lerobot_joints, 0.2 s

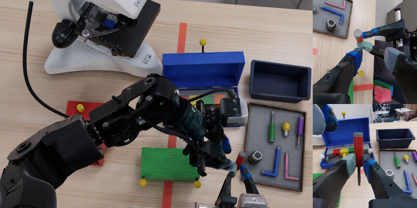R joints -40 17 -21 94 20 -19 39, 195 -134 146, 99 2 -13, 1 -100 -7, 11. L joints -42 -15 59 88 -73 -26 69, 202 -105 196, -28 -69 -66, -91 -3 42, 29. Camera 37 13 890, 35 3 -94, 9 -100 0
{"right_j1.pos": -40.2, "right_j2.pos": 16.9, "right_j3.pos": -20.6, "right_j4.pos": 93.5, "right_j5.pos": 19.7, "right_j6.pos": -19.1, "right_j7.pos": 38.9, "right_grip.pos": 12, "left_j1.pos": -41.6, "left_j2.pos": -15.0, "left_j3.pos": 58.6, "left_j4.pos": 87.6, "left_j5.pos": -73.1, "left_j6.pos": -25.5, "left_j7.pos": 69.3, "left_grip.pos": 32}

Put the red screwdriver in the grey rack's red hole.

{"right_j1.pos": -41.3, "right_j2.pos": 16.3, "right_j3.pos": -21.0, "right_j4.pos": 93.0, "right_j5.pos": 19.1, "right_j6.pos": -19.2, "right_j7.pos": 41.8, "right_grip.pos": 0, "left_j1.pos": -41.6, "left_j2.pos": -15.0, "left_j3.pos": 58.6, "left_j4.pos": 87.6, "left_j5.pos": -73.1, "left_j6.pos": -25.5, "left_j7.pos": 69.3, "left_grip.pos": 31}
